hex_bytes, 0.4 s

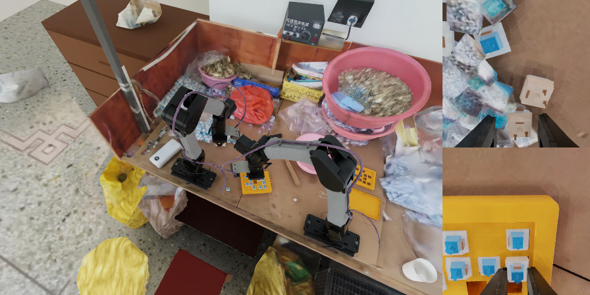R 136 896 433, -4 100 4, -8 -5 100, 12. L -8 906 617, -1 100 0, 8 0 -100, 24. Camera 928, 0 84 54, 100 0 0

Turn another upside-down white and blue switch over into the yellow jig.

7FC7FC801800800800EA9800800800800800800BC5
